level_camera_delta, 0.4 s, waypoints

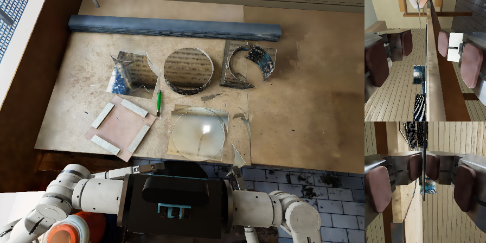R 288 1046 80, -18 -1 98, 4 -100 0, 17. L -101 1083 87, 98 -1 18, 1 100 3, 51. Camera 1088, 1 95 31, 100 -1 0

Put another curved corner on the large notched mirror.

R528494499505464489501 L500500500500500500499
